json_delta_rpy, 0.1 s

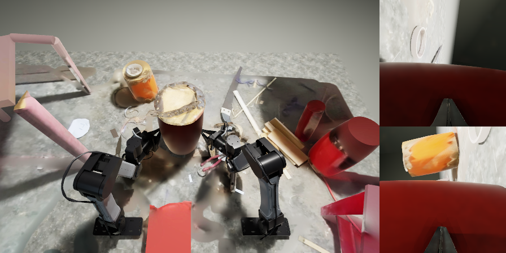R 419 -54 95, 68 73 -7, -8 -2 -100, 0. L 407 157 122, 86 -49 -17, 21 3 98, 0. Camera -95 16 994, 52 0 -86, 0 -100 1

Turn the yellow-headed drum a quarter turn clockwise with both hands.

{"right": {"position": {"x": -3.0, "y": 0.5, "z": 0.8}, "rotation": {"roll": 0.0, "pitch": 0.1, "yaw": -2.0}}, "left": {"position": {"x": 3.9, "y": -0.1, "z": -1.8}, "rotation": {"roll": 0.2, "pitch": -0.4, "yaw": -1.9}}}
